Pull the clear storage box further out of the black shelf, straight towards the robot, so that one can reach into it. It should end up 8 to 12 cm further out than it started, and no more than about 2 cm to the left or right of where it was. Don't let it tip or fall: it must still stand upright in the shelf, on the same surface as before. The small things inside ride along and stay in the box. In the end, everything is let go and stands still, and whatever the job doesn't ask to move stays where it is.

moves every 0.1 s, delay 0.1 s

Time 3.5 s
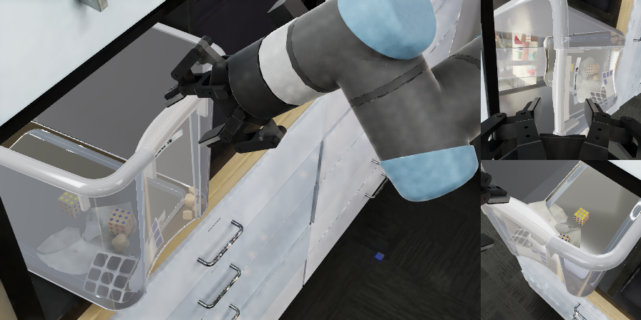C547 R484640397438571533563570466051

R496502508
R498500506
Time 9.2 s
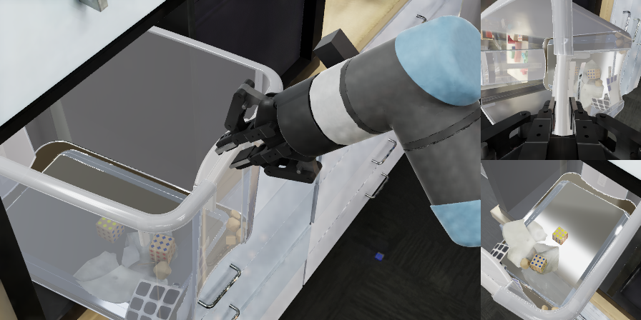C547 R496645390438571533563570467015

R503501497
R503501497
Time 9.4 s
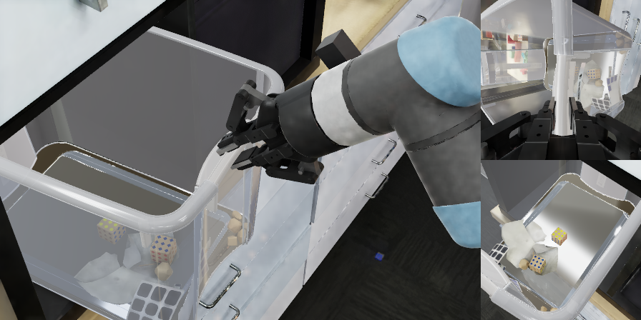C547 R496645389438571533563570467015

R504501497
R504501497
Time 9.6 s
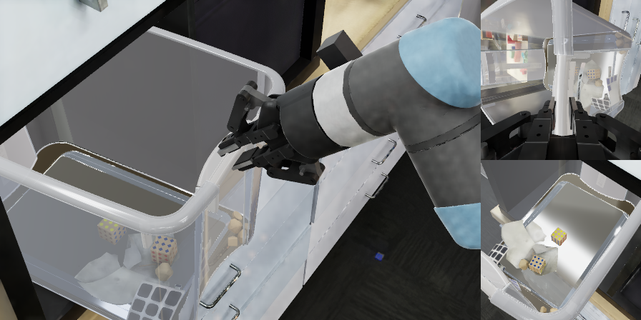C547 R497645389438571533563570467015

R504501497
R503501497
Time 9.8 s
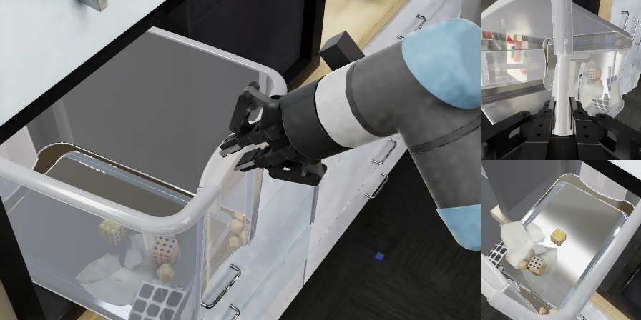C547 R497645389438571533563570467015

R503501497
R502501498
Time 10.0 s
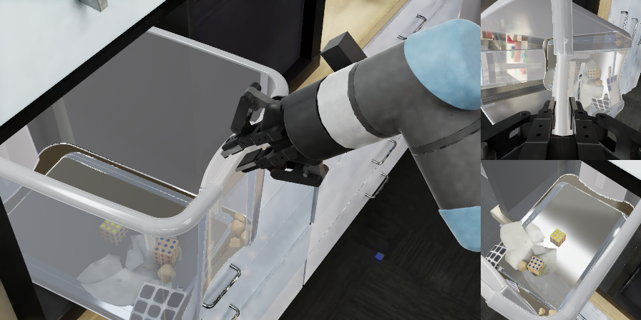C547 R498645388438571533563570467015

R502500498
R501500499
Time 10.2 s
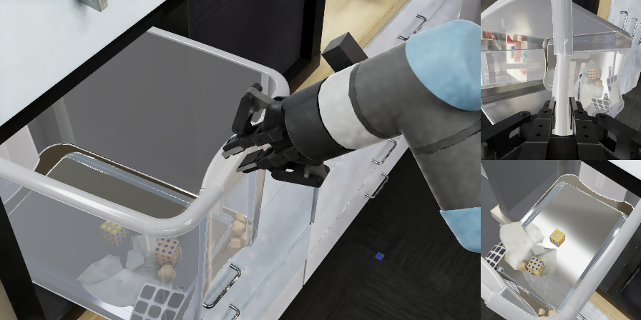C547 R498645388438571533563570467015

R501501499
hold
R501500499500500500540
R501500499500500500540
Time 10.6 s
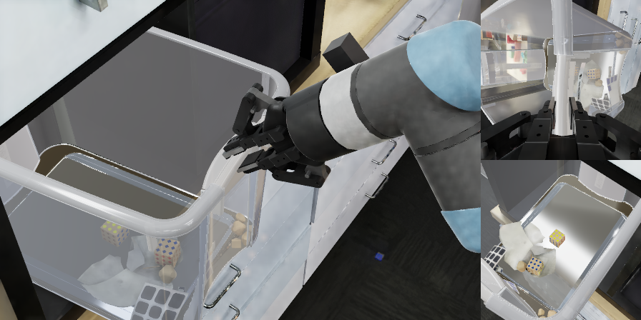C547 R498645388438571533563570467015

R502498498500500500540
R503497498500500500540
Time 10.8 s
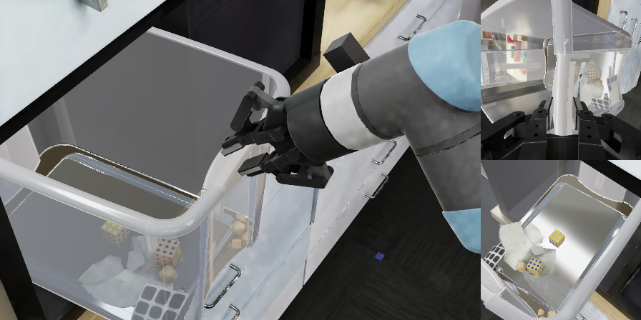C547 R498645388438571533563570467029

R509490495500500500540
R513486493500500500539
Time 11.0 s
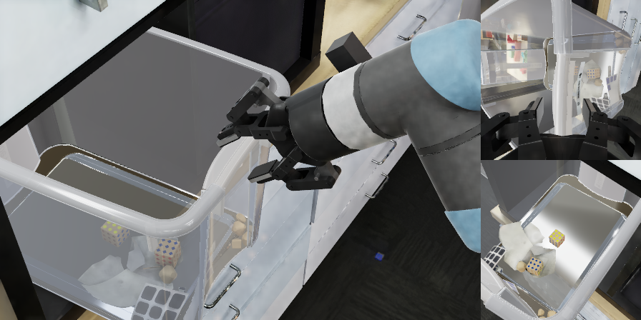C547 R499644387438571533563570467052

R517481491500500500527
R518480490500500500516
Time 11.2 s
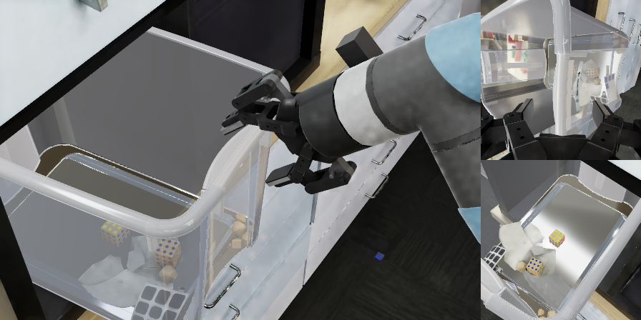C547 R501642386438571533563570467075

R516482491
R514484492
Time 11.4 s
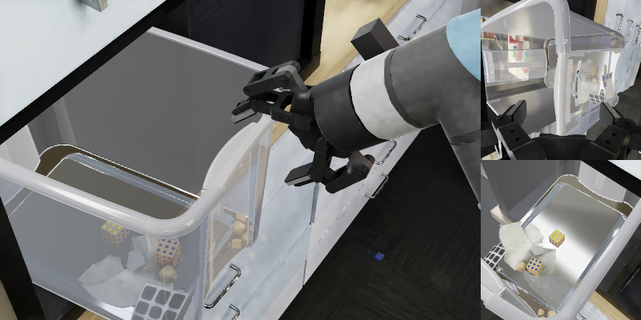C547 R505638384438571533563570467085

R508492496
R504496498
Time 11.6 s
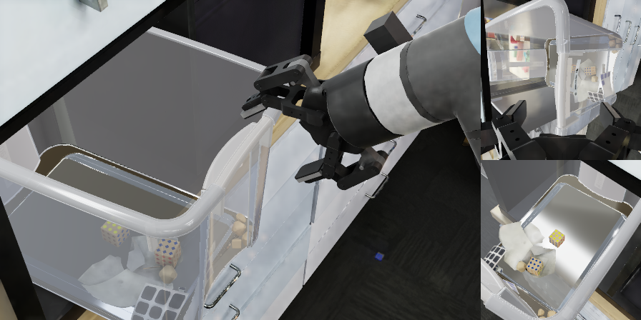C547 R507635383438571533563571467085

hold
hold
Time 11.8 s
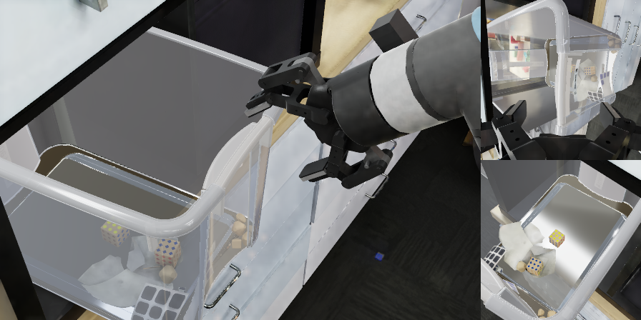C547 R508635383438571533563570467085

hold
hold
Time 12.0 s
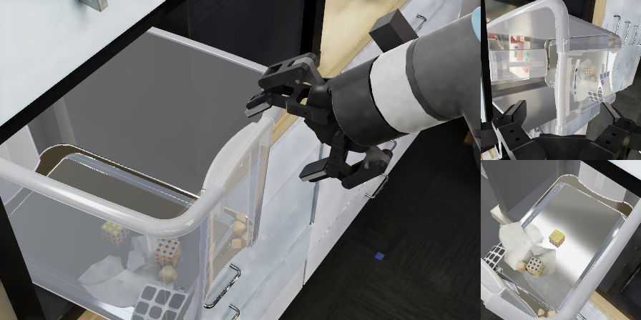C547 R508635383438571533563570467085

hold
hold
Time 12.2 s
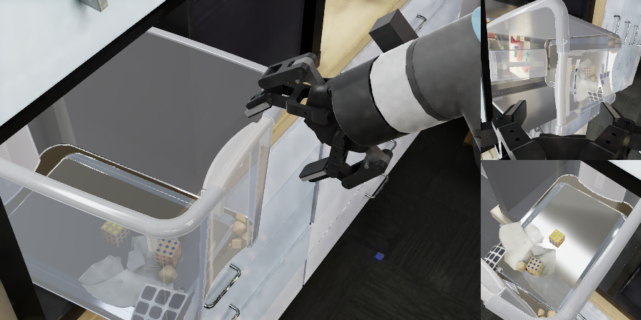C547 R508635383438571533563570467085

hold
hold
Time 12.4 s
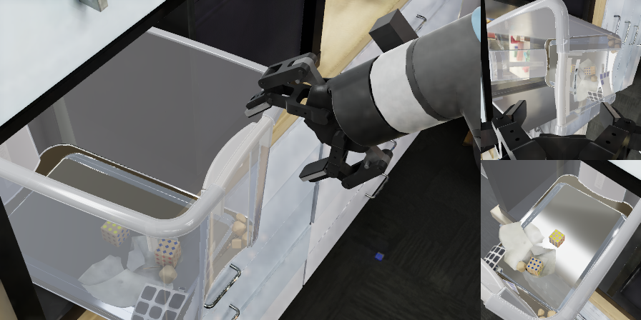C547 R508635383438571533563570467085

hold
hold
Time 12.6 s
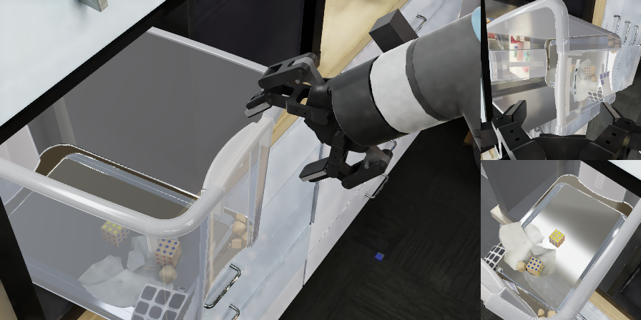C547 R508635383438571533563570467085

hold
hold
